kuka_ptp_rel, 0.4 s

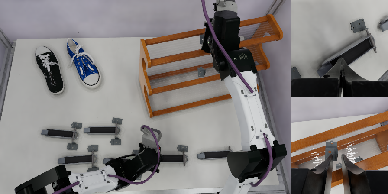R joints 9 110 122 -43 15 8, 527 -262 321, 86 -12 -50, -13 -99 1, 18. L joints -66 105 48 20 -13 -40, 198 -101 34, 52 -62 -58, -46 -78 42, 0. Camera 7 2 1003, 41 -5 -91, -4 -100 4

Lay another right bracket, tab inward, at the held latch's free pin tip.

R: PTP_REL {A1 0.02, A2 -0.20, A3 -0.26, A4 0.08, A5 0.02, A6 0.01}
R: GRIP(19.0)
L: PTP_REL {A1 -0.02, A2 0.00, A3 0.07, A4 -0.07, A5 -0.01, A6 -0.01}
